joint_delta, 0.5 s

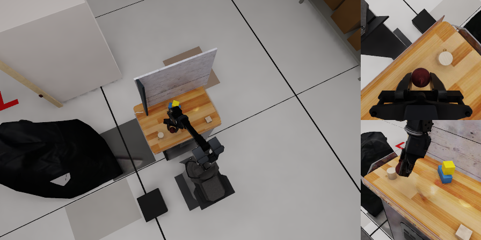R joints 5 3 30 11 69 44, 239 51 77, -23 21 -95, 69 73 -1, 31. Camera -10 154 1151, 24 -14 -96, -44 -90 2

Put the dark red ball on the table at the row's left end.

R639521525547414674469
